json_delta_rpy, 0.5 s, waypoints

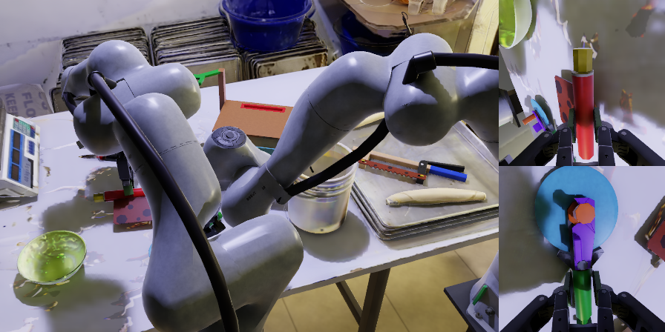R 405 290 20, 21 24 -95, 81 49 30, 31. L 568 430 53, -59 9 -80, 79 -13 -60, 26. Camera -482 407 966, 74 -22 -64, -29 -96 -1

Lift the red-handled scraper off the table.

{"right": {"position": {"x": 0.6, "y": 2.5, "z": -1.5}, "rotation": {"roll": 0.2, "pitch": 0.3, "yaw": -0.4}, "grip": 0.37}, "left": {"position": {"x": 0.3, "y": 0.2, "z": -0.2}, "grip": 0.00}}
